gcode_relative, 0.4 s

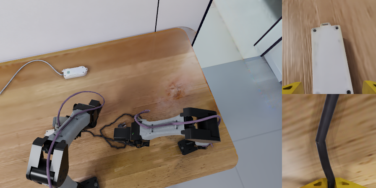R 110 -34 28, -3 1 -100, -44 -90 1, 5. L 282 276 96, 23 79 -57, 95 -30 -3, 50. Camera 8 -5 942, 34 -13 -93, -36 -93 0

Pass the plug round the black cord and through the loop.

T1 G91 G1 X0.2 Y-0.1 Z-1.1 A0.3 B-0.1 C-0.1 S0.0
T2 G91 G1 X0.6 Y0.2 Z0.5 A0.0 B-0.5 C0.2 S49.9
